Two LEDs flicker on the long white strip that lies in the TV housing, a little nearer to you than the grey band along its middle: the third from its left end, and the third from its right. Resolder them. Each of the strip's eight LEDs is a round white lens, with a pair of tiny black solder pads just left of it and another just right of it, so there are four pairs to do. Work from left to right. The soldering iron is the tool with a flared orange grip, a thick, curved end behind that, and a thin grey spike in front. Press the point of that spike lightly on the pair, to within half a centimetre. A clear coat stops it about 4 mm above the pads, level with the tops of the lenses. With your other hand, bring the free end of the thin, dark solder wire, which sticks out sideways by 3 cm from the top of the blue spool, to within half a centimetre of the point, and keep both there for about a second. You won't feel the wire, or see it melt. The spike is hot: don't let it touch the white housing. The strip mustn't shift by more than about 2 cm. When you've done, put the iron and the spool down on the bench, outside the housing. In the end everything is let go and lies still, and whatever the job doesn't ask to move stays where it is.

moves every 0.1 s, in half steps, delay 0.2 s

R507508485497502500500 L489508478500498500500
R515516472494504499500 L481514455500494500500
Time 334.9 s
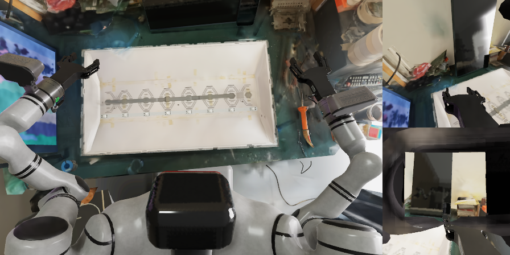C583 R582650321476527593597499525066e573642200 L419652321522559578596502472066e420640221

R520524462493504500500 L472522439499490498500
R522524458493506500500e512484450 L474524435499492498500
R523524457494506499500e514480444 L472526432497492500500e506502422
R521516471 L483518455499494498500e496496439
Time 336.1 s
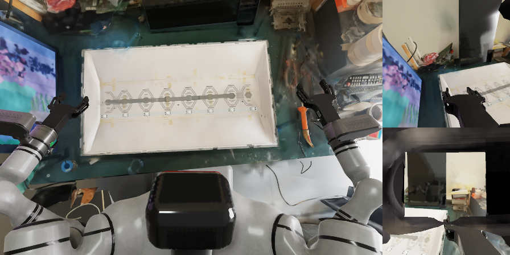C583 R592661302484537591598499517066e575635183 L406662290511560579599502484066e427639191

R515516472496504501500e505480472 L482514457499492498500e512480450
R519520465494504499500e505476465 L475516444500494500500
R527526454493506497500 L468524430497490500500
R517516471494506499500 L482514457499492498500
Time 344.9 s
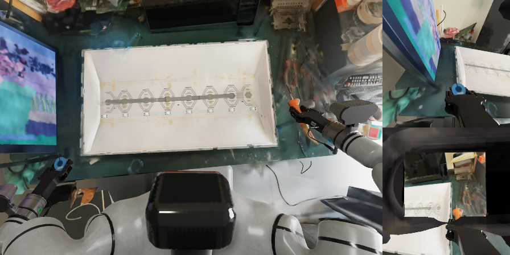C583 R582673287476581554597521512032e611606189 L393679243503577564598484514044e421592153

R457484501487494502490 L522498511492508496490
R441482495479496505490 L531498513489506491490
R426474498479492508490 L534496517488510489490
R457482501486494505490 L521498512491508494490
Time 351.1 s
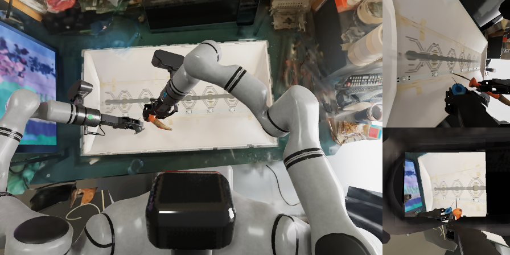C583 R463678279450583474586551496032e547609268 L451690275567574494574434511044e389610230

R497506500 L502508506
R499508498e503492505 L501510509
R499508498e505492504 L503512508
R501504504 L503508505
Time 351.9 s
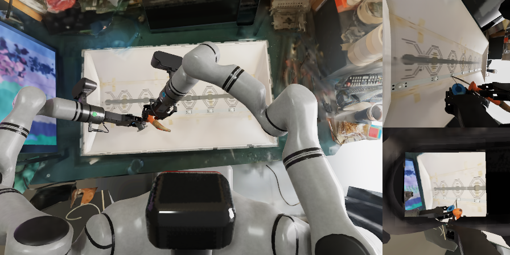C583 R463679278449582473586551496032e547608269 L452693277567574494574434511044e391612232

R501502504
R502502506
R502502506
R501502504
R501502504
R501502504
R502502506
R502502506
R501502504
R501502504
R501502504
R502502506
R502502506
R501502504
R501502504
R502502506
R503494505 L499492496
R506486505 L498482490
R520486503 L510482493
R527492500 L520488501
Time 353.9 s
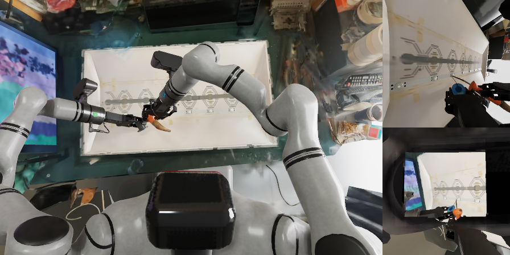C583 R463678278450582474586551497032e548608269 L453691275567574493575434511044e391611232

R526498502 L520494503
R518502502 L511500502
R514506500 L511502502
R510510500 L508504501
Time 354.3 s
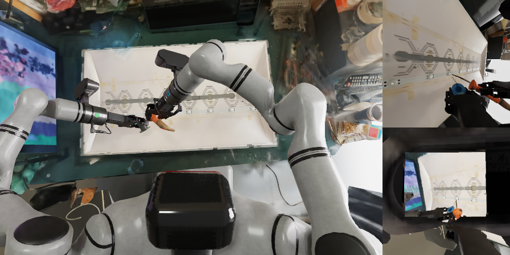C583 R466677278449582474586552497032e551608269 L456690276567574494575434511044e390611231

R506512501 L506506505
R503510500 L505510507
R502510499 L504510509
R500506500 L505506507
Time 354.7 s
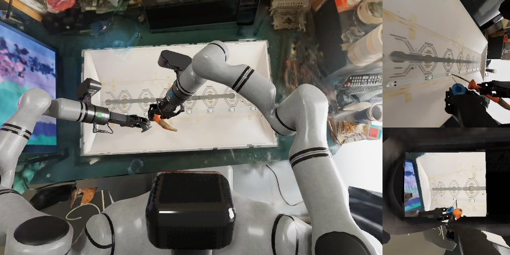C583 R468679278450582474586551496032e552609269 L457691276567574494575434511044e391612232

Re503492505 L503504505
Re503490505 L502506503
R502502503 L502504503
R503502505
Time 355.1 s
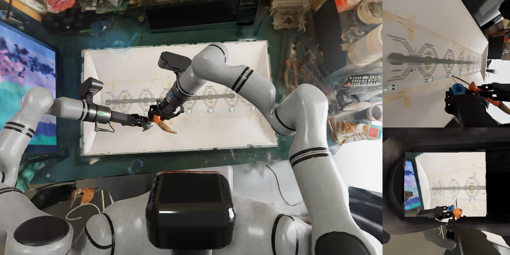C583 R467679278449582473586551496032e552609269 L457693277567574494575434511044e391612233

R502502506
R503502505
R502502503
hold
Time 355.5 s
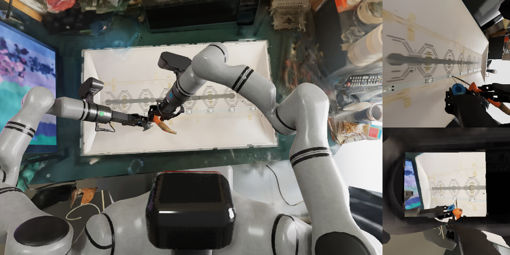C583 R467679278449582473586552496032e552608269 L458693277567574494574434511044e392613233

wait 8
L498500504
L495498506
L497496502
hold
hold
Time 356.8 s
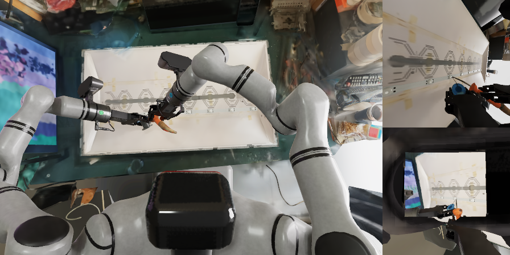C583 R467679278449582473586552496032e553608269 L457693278566575494575434511044e392612233

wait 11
R514478502 L499478491
R528456502 L496454481
R551462496 L520462483
R567480492 L548484488
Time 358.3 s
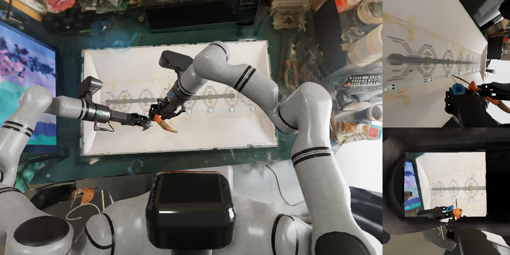C583 R470676279450583474586551496032e556608270 L457688276567574494574434511044e391611233

R576492490 L567492492
R550494492 L545496495
R550496492 L547498497
R561494486 L559504497
